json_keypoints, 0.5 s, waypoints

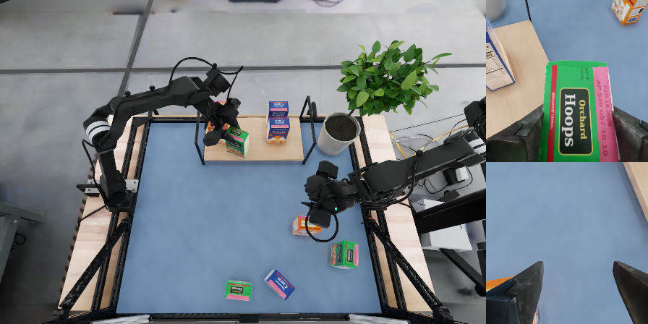R -27 -183 179, 21 52 -83, 96 -27 8, 52. L 182 37 184, -32 -64 -69, -91 41 5, 39. Camera -253 14 920, 41 0 -91, 0 -100 0
{"right": {"points": [-53.0, -246.0, 278.5, -61.8, -173.7, 176.7, 6.9, -192.8, 182.3]}, "left": {"points": [221.1, 114.0, 267.0, 155.4, 48.7, 185.2, 208.8, 25.0, 182.2]}}

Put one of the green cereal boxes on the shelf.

{"right": {"points": [-109.7, -317.1, 256.1, -135.3, -239.0, 161.6, -63.6, -246.7, 163.3]}, "left": {"points": [315.6, 83.0, 266.0, 283.7, -0.4, 181.7, 334.9, -2.7, 180.3]}}
